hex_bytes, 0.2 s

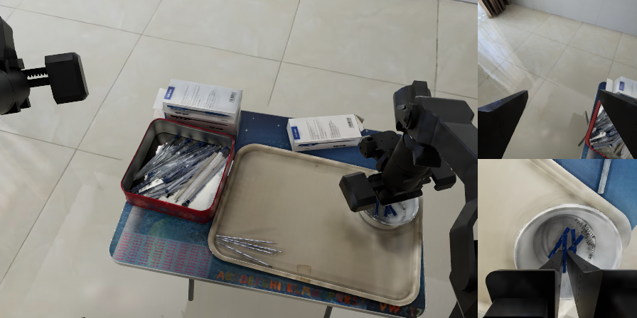R 268 686 352, 1 100 0, 97 -1 26, 3. L -307 447 419, -18 66 73, 97 2 22, 86. Camera 719, 0 84 54, 100 0 0

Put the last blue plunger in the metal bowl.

7FC8028118137FB7F5C73800800800800800800000
